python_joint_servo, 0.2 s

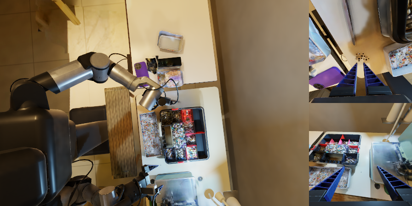R joints -10 -7 -8 -137 -14 86 -93, 438 -231 162, 80 10 -59, 11 -99 -1, 103. L joints -60 39 -47 -71 62 90 70, 429 186 22, 0 0 -100, -33 -94 0, 21. Camera 446 110 1039, 0 5 -100, 99 -10 0
right.servo_j([-0.168, -0.119, -0.133, -2.395, -0.241, 1.500, -1.615])
right.gripper.move(0.103)
left.servo_j([-1.051, 0.677, -0.822, -1.246, 1.074, 1.569, 1.227])
left.gripper.move(0.021)

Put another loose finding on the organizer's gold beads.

left.servo_j([-1.049, 0.676, -0.827, -1.229, 1.074, 1.556, 1.240])
left.gripper.move(0.023)
